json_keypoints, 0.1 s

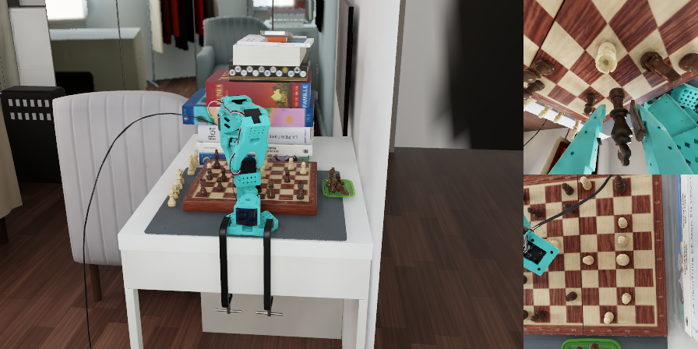R 103 41 73, -2 -1 -100, -63 -78 2, 17. Camera -1045 -149 492, 93 11 -34, 12 -99 -1
{"arm": {"points": [105.8, 42.5, 193.2, 114.7, 55.1, 72.8, 91.8, 26.7, 73.6]}}

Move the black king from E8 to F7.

{"arm": {"points": [112.8, 54.6, 191.3, 116.5, 60.3, 71.1, 103.7, 45.0, 71.6]}}
